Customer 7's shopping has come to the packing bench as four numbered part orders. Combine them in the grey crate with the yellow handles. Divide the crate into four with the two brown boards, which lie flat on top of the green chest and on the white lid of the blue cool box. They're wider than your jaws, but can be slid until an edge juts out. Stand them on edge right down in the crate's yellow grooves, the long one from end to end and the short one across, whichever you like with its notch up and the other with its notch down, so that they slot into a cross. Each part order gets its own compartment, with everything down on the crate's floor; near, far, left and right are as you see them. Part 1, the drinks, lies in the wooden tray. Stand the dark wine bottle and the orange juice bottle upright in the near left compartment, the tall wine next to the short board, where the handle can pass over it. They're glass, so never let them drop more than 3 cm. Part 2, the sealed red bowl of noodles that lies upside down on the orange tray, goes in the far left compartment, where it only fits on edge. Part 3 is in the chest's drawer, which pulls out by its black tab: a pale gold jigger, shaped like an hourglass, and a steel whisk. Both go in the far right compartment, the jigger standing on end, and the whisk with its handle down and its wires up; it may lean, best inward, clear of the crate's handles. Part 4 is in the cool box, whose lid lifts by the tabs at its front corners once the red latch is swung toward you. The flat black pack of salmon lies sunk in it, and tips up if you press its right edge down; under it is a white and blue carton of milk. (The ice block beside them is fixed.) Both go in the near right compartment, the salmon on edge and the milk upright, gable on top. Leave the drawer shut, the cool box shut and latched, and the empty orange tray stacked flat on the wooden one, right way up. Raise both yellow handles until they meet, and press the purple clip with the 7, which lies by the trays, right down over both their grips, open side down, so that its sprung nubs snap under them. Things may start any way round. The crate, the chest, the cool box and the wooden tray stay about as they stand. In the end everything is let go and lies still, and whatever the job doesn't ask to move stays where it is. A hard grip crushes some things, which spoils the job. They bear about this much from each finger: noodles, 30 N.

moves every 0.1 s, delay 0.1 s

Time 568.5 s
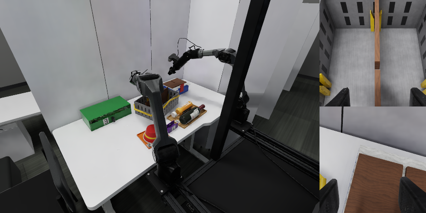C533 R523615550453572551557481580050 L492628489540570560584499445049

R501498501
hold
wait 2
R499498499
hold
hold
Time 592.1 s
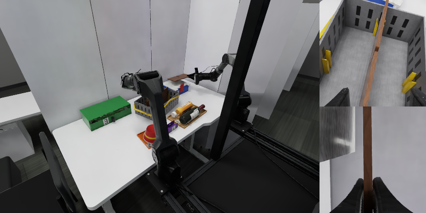C533 R561632576418521553484402514006 L485618475542558570590478463049

R489466473487508500495 L493476472506488486500
R487474467483512501495 L491474470507487485500
R488478466482514502495 L491473469508486484500
R488481470481515503495 L495481479506491489500
R488483473482516503495 L499488490504496494500
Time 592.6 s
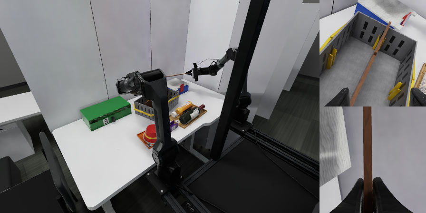C533 R557622565426534558486408536006 L480609464538545581591463478049

R484483476482516505495 L502494497502499498500
R481483478482517506495 L503497498
R477483479482517507495 L504498498
R475482478482516508495 L504498498
R474479476483516508495 L503498499
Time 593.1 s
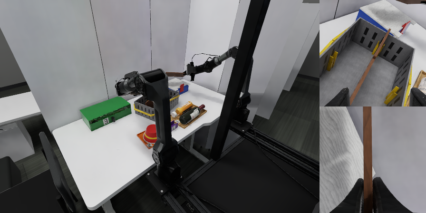C533 R549620554438549562499421561006 L480607463537543583590461480049

R475477474483516509495 L502498499
R476477470483515509495
R477478468483514509495
R484481477489510507495
R486482475489509506495
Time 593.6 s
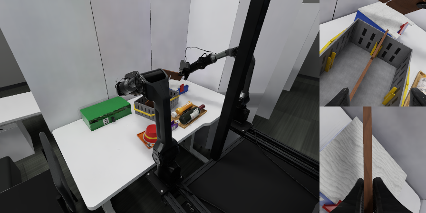C533 R538616541447561559519440578006 L481607463537542583590461480049

R485482470488509506495
R488482473489508506495
R487481470489508506495
R486481467488508506495
R487482469489508505495
